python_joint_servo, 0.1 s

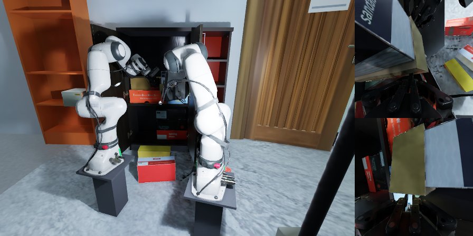R joints 73 25 -43 -122 20 205 -78, 683 53 674, 89 26 -39, 41 -3 91, 15. L joints 31 15 -30 -100 -33 126 127, 700 236 677, 29 -54 -79, -88 17 -44, 1. Camera -730 -333 921, 91 26 -33, 27 -96 1
right.servo_j([1.272, 0.437, -0.759, -2.123, 0.343, 3.572, -1.362])
right.gripper.move(0.015)
left.servo_j([0.540, 0.265, -0.515, -1.740, -0.577, 2.203, 2.222])
left.gripper.move(0.001)

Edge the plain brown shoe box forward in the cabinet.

right.servo_j([1.279, 0.366, -0.727, -2.181, 0.298, 3.590, -1.355])
left.servo_j([0.544, 0.232, -0.526, -1.768, -0.581, 2.160, 2.243])
left.gripper.move(0.000)
